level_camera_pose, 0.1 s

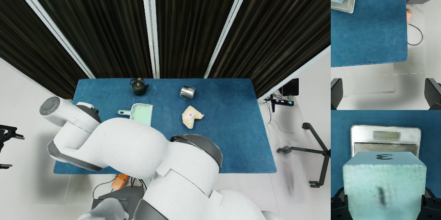R -354 745 189, 0 100 -1, 97 0 -24, 60. L -516 531 69, 0 100 0, -8 0 -100, 85. Camera 845, 1 92 39, 100 -1 0
R411686297500600499597500476060 L371633267500600500492500400085

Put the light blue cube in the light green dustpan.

R418682301500600499598500478020
